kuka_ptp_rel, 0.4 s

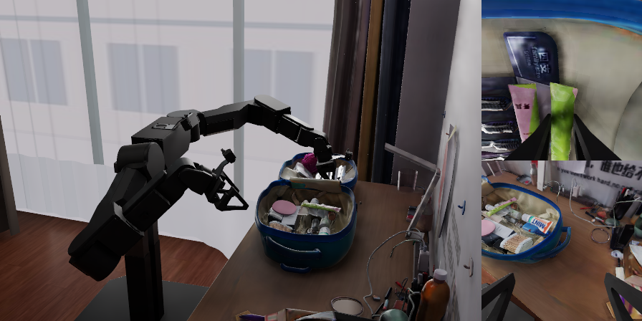R joints -11 69 -25 -122 -88 -1 74, 472 -352 269, 74 40 -54, 48 -88 1, 99. L joints 94 -45 -103 84 105 35 -57, 678 289 79, 31 -6 -95, -1 -100 6, 23. Torso joints 160. Base. Camera 776 -1548 827, -23 91 -34, 97 24 0

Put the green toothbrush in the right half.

R: GRIP(98.9)
L: PTP_REL {A1 6.57, A2 3.58, A3 -0.90, A4 -2.71, A5 0.62, A6 -3.59, A7 -12.86}
L: GRIP(0.0)
